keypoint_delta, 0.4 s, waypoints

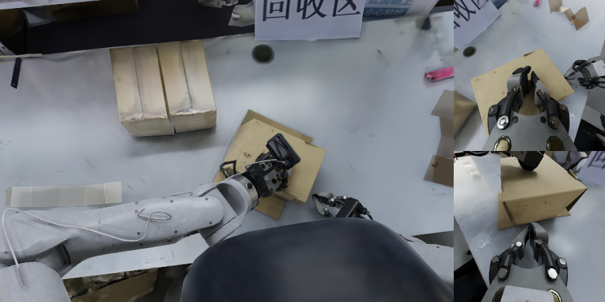R 215 915 97, -75 25 61, 63 0 77, 0. L 142 834 170, 70 49 52, 60 1 -80, 0. Camera 969, 0 97 23, 100 0 0

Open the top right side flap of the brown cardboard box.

R487496499501500501502500501 L498503499499504499499504499
